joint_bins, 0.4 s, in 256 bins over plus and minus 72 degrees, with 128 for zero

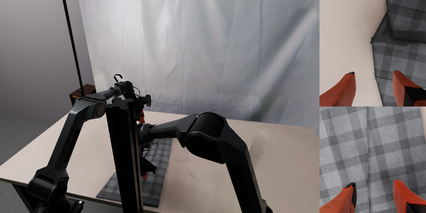R joints 72 118 -83 -13 60 90, 170 65 62, 20 -6 -98, -25 -97 1, 46. L joints -12 140 -125 -17 66 71, 533 149 72, 21 -29 -93, -95 -30 -12, 46. Camera -272 -95 620, 86 15 -49, 17 -98 0

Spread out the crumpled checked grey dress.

128 131 131 127 123 130 77 128 129 126 128 129 128 118
